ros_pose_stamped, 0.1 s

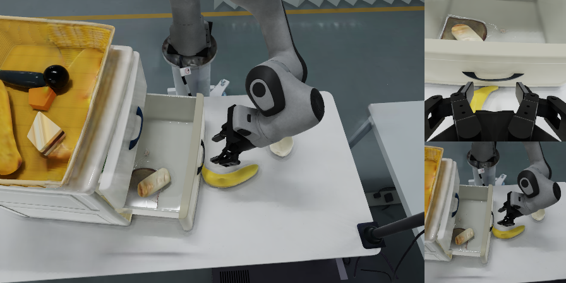R 549 171 144, 1 -64 -77, -100 -4 2, 59. Camera 909 195 865, -47 -5 -88, -11 99 1
pose: {position: {x: 0.5493, y: 0.1708, z: 0.1443}, orientation: {x: 0.679, y: -0.651, z: 0.238, w: 0.242}}
gripper: {position: 0.0592}

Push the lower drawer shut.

pose: {position: {x: 0.5571, y: 0.1312, z: 0.1258}, orientation: {x: 0.672, y: -0.657, z: 0.243, w: 0.239}}
